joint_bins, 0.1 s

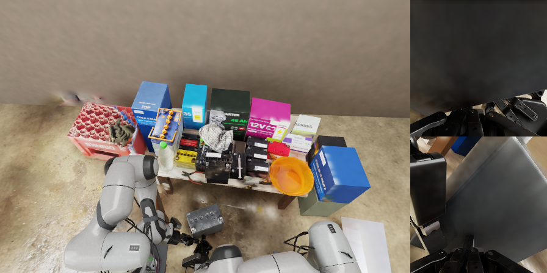R joints 101 89 -1 -88 -78 108 130, 167 71 71, 96 0 -29, 21 -70 68, 0. L joints 5 89 -6 -122 -102 121 152, 147 109 58, -2 -90 -44, -49 -38 79, 0. Camera -87 36 1490, 55 4 -83, 6 -100 -1

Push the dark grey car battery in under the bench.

127 128 129 129 129 127 126 0 127 127 128 127 128 130 128 0
